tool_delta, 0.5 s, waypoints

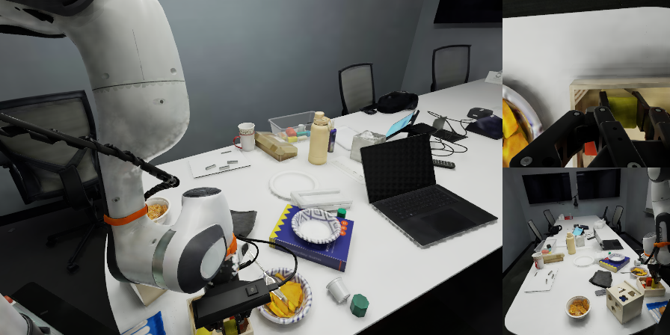R -74 593 282, 8 97 -23, -95 0 -30, 28. Camera 649, -3 52 86, 100 5 0

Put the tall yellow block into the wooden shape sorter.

R518512385494501519472
